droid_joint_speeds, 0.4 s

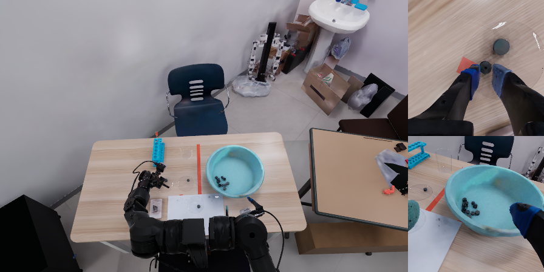R joints -64 20 11 118 5 9 28, 171 -172 225, 95 27 -18, 30 -95 12, 94. L joints -42 -25 52 30 -38 -25 36, 373 213 22, 29 -16 -94, -52 -86 -1, 12. Camera -147 -27 1238, 56 -1 -83, -5 -100 -2

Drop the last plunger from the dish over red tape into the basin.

[0.00, 0.00, 0.00, 0.00, 0.00, 0.00, 0.00, 0.00, 0.26, -0.18, -0.09, 1.27, -0.16, 0.51, 0.53, 1.00]
